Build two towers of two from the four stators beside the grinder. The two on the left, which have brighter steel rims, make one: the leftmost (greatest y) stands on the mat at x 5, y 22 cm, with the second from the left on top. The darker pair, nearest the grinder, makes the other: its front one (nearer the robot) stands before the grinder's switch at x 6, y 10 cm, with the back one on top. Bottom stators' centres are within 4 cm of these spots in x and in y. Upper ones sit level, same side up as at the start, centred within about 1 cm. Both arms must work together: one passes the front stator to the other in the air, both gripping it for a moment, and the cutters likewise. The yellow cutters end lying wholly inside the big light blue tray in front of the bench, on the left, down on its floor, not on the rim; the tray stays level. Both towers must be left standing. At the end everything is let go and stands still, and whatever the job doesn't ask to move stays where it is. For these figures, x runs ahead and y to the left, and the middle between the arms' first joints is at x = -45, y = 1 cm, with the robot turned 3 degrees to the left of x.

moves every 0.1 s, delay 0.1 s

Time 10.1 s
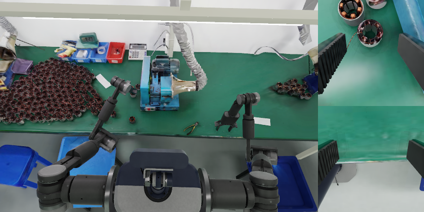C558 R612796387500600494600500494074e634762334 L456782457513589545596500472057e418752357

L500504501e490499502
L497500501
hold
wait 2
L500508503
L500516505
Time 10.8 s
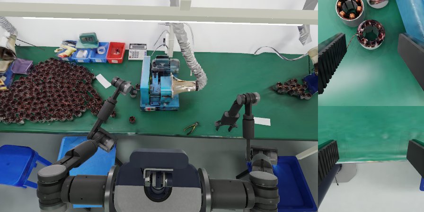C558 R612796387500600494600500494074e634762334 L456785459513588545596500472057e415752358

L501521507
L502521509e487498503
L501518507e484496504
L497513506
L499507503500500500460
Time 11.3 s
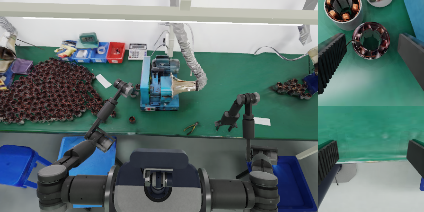C558 R612796387500600494600500494074e634762334 L457794462513589545596500472057e412752358

L500502501500500500460
L500500500500500500460
L500500500500500500460
L500500500500500500460
L500500500500500500460
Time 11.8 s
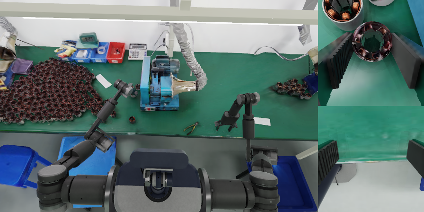C558 R612796387500600494600500494074e633762335 L457795463513589545596500472042e412752358

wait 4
R488496505502499500500 L499493497
R476493509503497500500 L499485494
R458487514505495501494 L498478492500501500490
R446483519508494501494 L498473490e487492506
R439481521509493501491e470490519 L498471486501508500490e480493505
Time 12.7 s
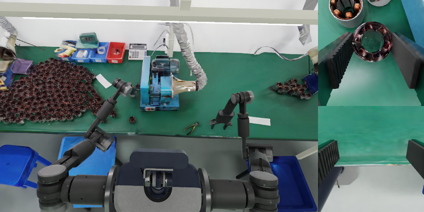C558 R601793391500600499600500497071e627761338 L457789459513589544596500471042e411751359

R437480520509493501495e470488519 L497472483501515501490
R438482517510493501494 L498478481500517500490
R434485514511494502500 L499481481501519500490
R434489509511496502500 L500485480501519500490
R431491506512497501500 L501486478500520499490
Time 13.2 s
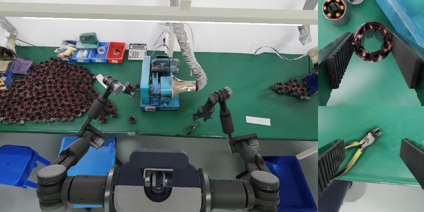C558 R569785401498598517600501507062e610758345 L457777449526589538582500443042e401749361

R432493502513497501500 L503488477500520500490
R431495499514498502500e471502496 L505489475501519500490
R431497497514498503500e473501495 L510491470501519500490
R434497497515498502500 L513494467500520500490
R434496492520497503500 L519498465500519500490
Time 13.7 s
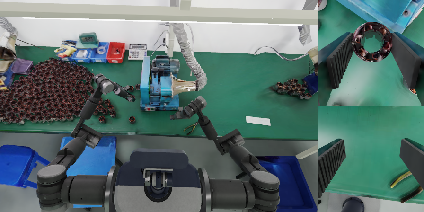C558 R534782405496590543600501508062e593759345 L461771434539588525555500416042e395748360

R433495484523494504500 L523501463500517500490
R443497478525493504500e511489510 L528505466500514500490
R452498476526492504500e520476526 L530508472500510500490e519513494
R462496480528491502500 L532510477500506499490e523514493
R462495478527492503500 L536512481
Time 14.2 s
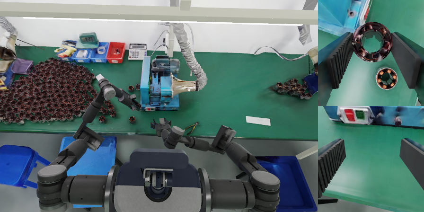C558 R504778399485560578599503517062e590758344 L473772417544589515532501405042e398751359

R468501485524493504500 L534513484
R476504497522495504500e499507493 L532513485
R487506505517498503500e500503497 L524509489
R494506509512499501500 L516506492
R498504506505500500500 L508503496
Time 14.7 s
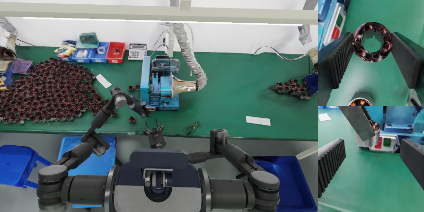C558 R492777397475524594597501525062e590761341 L487778410544589514530500405042e406756355

R500502501 L503501498e497497502
Le496496503
hold
hold
hold
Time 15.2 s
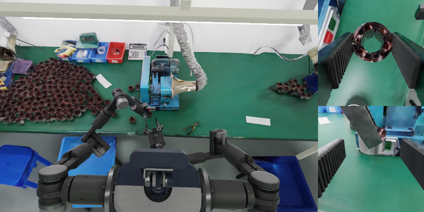C558 R491778398475521595597500525062e590762341 L489780408544589514530500405042e407757355

R497503509500498500500
R494506518500497500500
R496509524500498500500
R495508527501497500500
R496505522
R498503516
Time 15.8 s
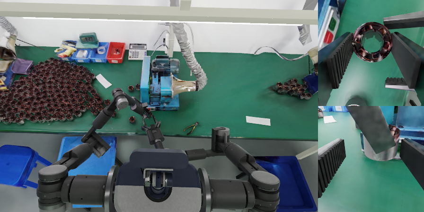C558 R487782407469521593595501531062e592760343 L489780408544589514530500405042e407757355

R499502508500501500460
R500500503500501500460
R500500500500500500460
R500500500500500500460
R500500500500500500460
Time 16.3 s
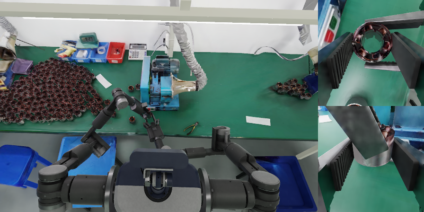C558 R488783410471521593595500530042e593759344 L489780409544589514530500405042e406757355

R500500500500500500460
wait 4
L500500500500500500514
L500500500500500500512
L500500500500500500512
L500500500500500500507
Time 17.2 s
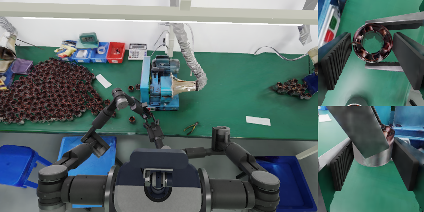C558 R488783410471522593595500530042e592759344 L489780409544589514530500405049e406757355

hold
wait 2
R501512498500503500490 L495490498
R503526496500507500490 L490479497
R501533494499508500490 L475475506
R501536493499507500490 L461475513
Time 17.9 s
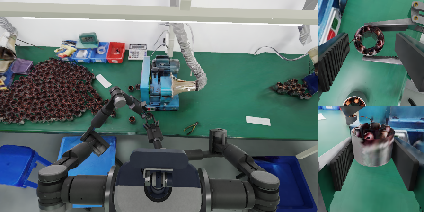C558 R489789410477521595597500524042e589762340 L486774408545588513530499405051e405755357

R500525494500504500490e489517478 L452485527
R499516496e497513483 L450495537501498499500
R500510498 L454503544502494497500
R501503500 L458507548502493496500
R500500500500500500522 L462510550502493495505
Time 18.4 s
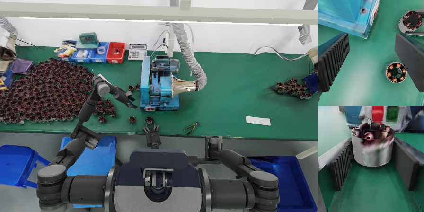C558 R489798409482521596598500519042e584768333 L464770425547586517533500406052e393749359

R500500500500500500522 L465510553503491494505
R500500500500500500521 L466511551503491494506e494498499
R500500500499500500509e502506493 L466511551503492493505e497495502
R502497492e504509490 L469511551502492493505
R506496484 L469512551502492493500
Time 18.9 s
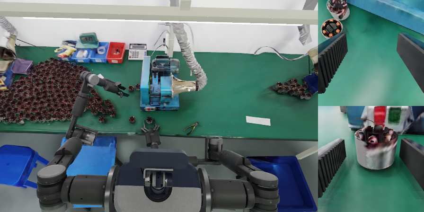C558 R488797408482521596598501519061e584769331 L448776453554579529546501411056e387747359

R504492477 L487521541501495496500
R504490473 L506530532501497498500
R503492476 L515526519
R502494483e504509487 L514519508
R501497492e503507490 L508509504
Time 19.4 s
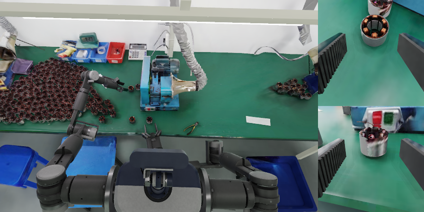C558 R490793397482521596598501519061e586771328 L445787471557575535552500415057e390742363

R501501497 L503502500
hold
hold
hold
hold
hold
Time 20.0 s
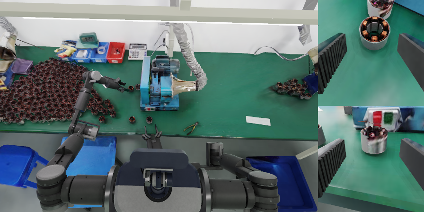C558 R491793395482521596598501519061e586773326 L446789472557575535552500415057e391742363

hold
hold
L507505502
L513510504
L515514505
L515517507
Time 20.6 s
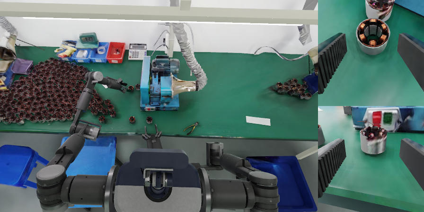C558 R491793395482521596598501519061e586773326 L449792473557575535552500415057e393742364

L513514506
L510510504
L505505503500500500460
L501501500499500500460
L500499500500500500460
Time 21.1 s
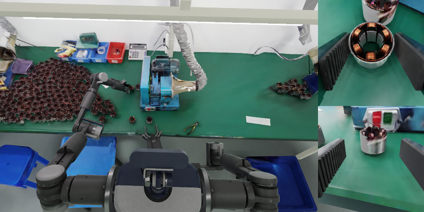C558 R491793395482521596598501519061e586773326 L454797475557575534552500415046e397740365

L500499501500500500460
L500500500500500500460
L499500500500500500460
hold
hold
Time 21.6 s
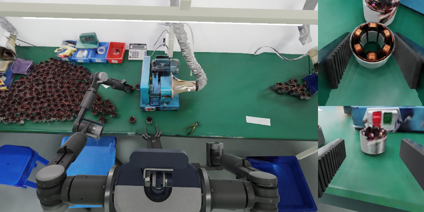C558 R491793395482521596598501519061e587773326 L454797475557575534552500415043e397739365

hold
hold
R506496502495500499500 L497493497
R513493503489499497500 L493486495
R521486505481498496500 L490479491
R528480508475498495500 L487474488500501500490
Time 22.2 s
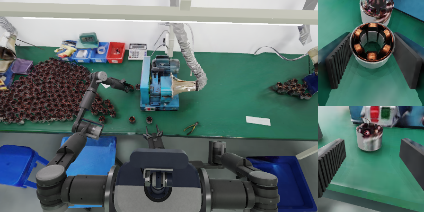C558 R494792394481535592598499521061e589771330 L453792474557575534552500414043e396740365

R533474512474501497500 L492475476500506500490
R537474513475502497500 L499476466501510500490
R541476515475506498500e514448551 L504481459501513500490
R547476518477509496500e508466529 L507484455500515500490
R549484515476515500500 L508484454500515500490
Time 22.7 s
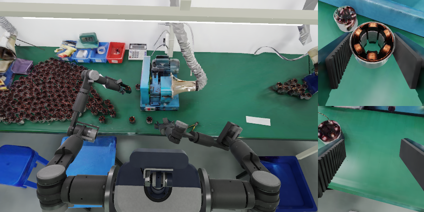C558 R516783397489580559599503515061e597752350 L453778454563575522533500406043e389745361

R551491512478517500500 L509485454501514500490e499512492
R552492512481520501500 L510489452500513500490e502515491
R553494510481522501500 L512491452500513500490
R551495507484524502500 L511495452501512500490
R550495505488526502500e518492505 L510497452500511500490
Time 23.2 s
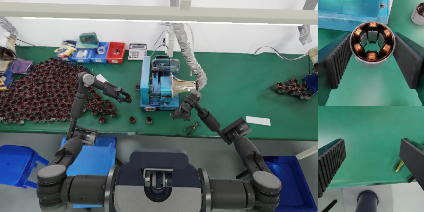C558 R541780401502595530598504481061e601746355 L457772431566575508511500401043e388750357

R549497501491527502500e519495503 L511500451500511500490
R547497501494527501500 L510500451500511500490
R545502500495527501500 L507512464500508500490e507520485
R543506499495526501500 L505524479500504500490e508520483
R524516499497515501500 L504523489
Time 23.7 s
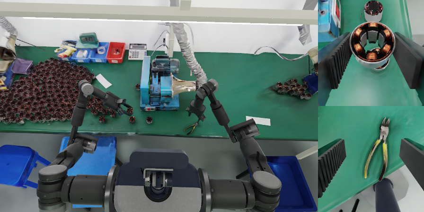C558 R565779401509599513576502435061e609745355 L460775409566575496493500400043e388758350

R508524500499504501500 L501519496
R502515498 L500510499
R501505498 L500503499
hold
hold
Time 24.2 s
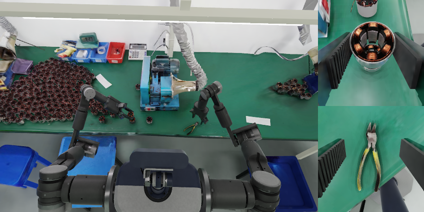C558 R570785401508599510570501429061e612749352 L461781407566575495492500400043e388763346

L501508500
L502516500
L501515499
L500511499
L500506499500500500517
L500501499500500500517
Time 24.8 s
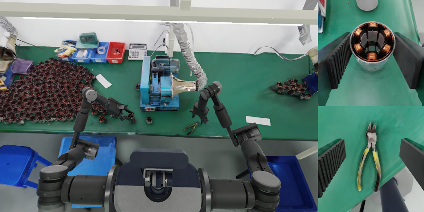C558 R570785401508599510570501429061e612749352 L461787407566575495492500400043e388764344

L500500500500500500517
L500500500500500500508
hold
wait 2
L492491501
L484482501
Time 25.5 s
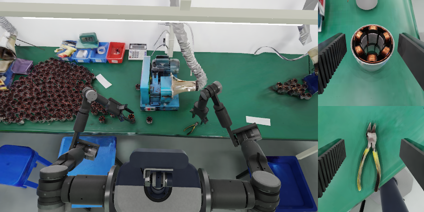C558 R570785401508599510570501429061e612749352 L461787406566575494492500400057e388764345

L477477513500497499500
L473474526501494498500
L481486545501490497500
L490498560501486495500
L493502563501485495500
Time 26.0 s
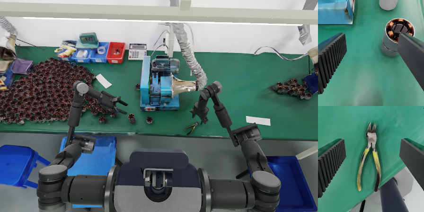C558 R570785401508599510570501429061e612749352 L452779420569572503504500400057e385758350

L494502562501486495500e514487515
L494502562501486494500e516485516
L497501562501486494500
L496502562501486495500
L496502561501486495500
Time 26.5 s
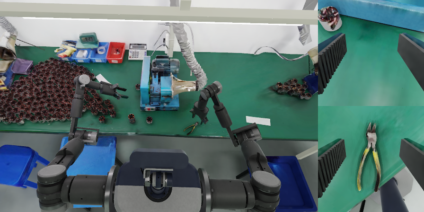C558 R570785401509599510570501429061e612749352 L449781454572565524531501405057e390750357

L510512548500490496500
L523520536500495497500
L524517521
L520513510
L511506504
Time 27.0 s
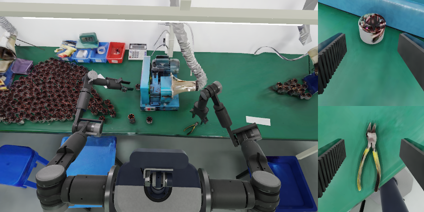C558 R570785401509599510570501429061e612749352 L455789475572561534543500410057e397740364

L504502501
L501500501
hold
hold
hold
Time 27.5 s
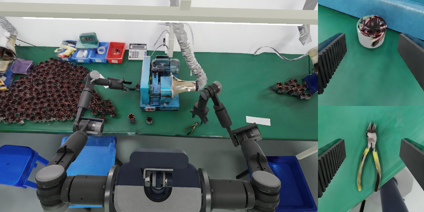C558 R570785401509599510570501429061e612749352 L457790475572561534543499410057e399738366

hold
L507505505500498500500
L515511509500497500500
L518513508
L517512507
L513508506
L510506505
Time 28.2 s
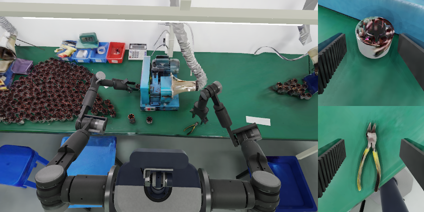C558 R570785401509599510570501429061e612749352 L464795479571561536545500411057e403735368

L505503503500500500460
L502499501500500500460
L500499500500500500460
L500500500500500500460
L500500500500500500460
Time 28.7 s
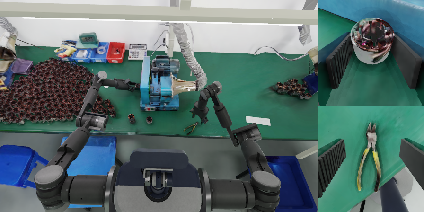C558 R570785401509599510570501429061e612749352 L466796480571560536545500411042e404731369

L500500500500500500460
hold
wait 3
L493490496
L486481492
L482477481500502500490
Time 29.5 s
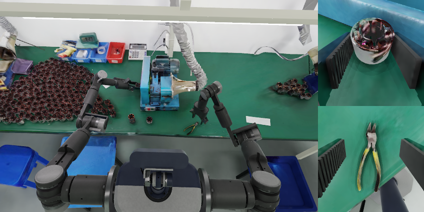C558 R570785401509599510570501429061e612749352 L466792479571560536545500411042e404734368

L480473471500505500490
L487474456501510500490
L494477444501514500490
L498479439501516500490
L500482439500516501490
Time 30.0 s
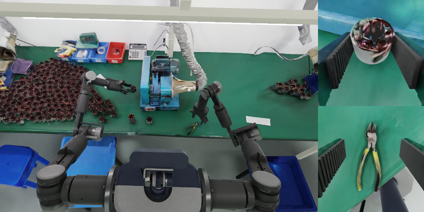C558 R570785401509599510570501429061e612749352 L460778457577560522528500404042e397747360

L508486439500516500490
L516491441500515500490
L527496442500514500490e516520487
L534499445501514500490e523520487
L547498451500510499490
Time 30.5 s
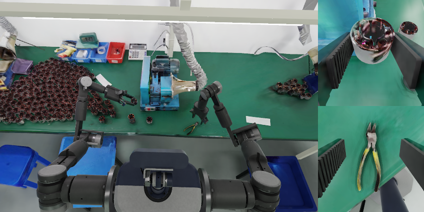C558 R570785401509599510570501429061e612749352 L466772426579561500500500400042e397756353

L553499459500505499490
L551507467501503499490
L545515474
L524521485e501513486
L508523494e488509491
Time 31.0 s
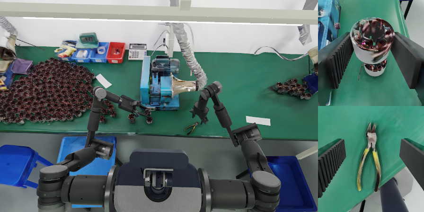C558 R570785401509599510570501429061e612749352 L489775408580560494492501400042e410766345

L498517499
L498506499
hold
hold
hold
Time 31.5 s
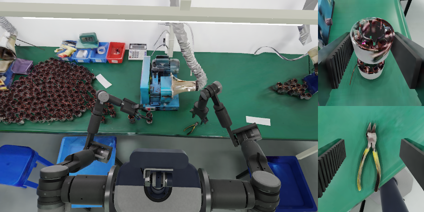C558 R570785401509599510570501429061e612749352 L490781406580560494492500400042e407768343

R500512500 L498505501
R500525501 L496510502
R502530500500501499500 L496511501
R503530499 L497511501e489501498
R502524499 L499509500e488501499
R502518499 L498509499
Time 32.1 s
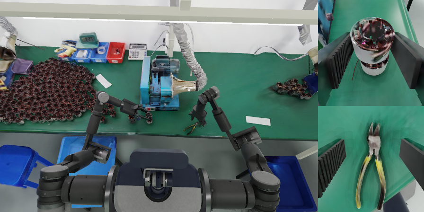C558 R570797402509599511570501428061e614754348 L489784408580560494492501400042e405769342

R501509500499500500460 L499505500500500500518
R501503499500500500460 L500502500500500500518
R500500500500500500460 L500501500500500500517
R500500500500500500467 L500500499500500500508
R500500500500500500481
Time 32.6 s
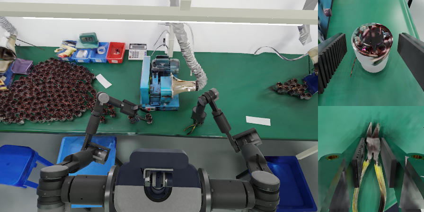C558 R570800402509599510570501428019e614756347 L489786408580560494492501400057e403769342

R500501500500500500481
R500501500500500500481
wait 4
R498488500 L493495501
R496476500 L485489501
R485461501500506500490 L479479502500500501500
R474449503501512500490 L476471502500500503500
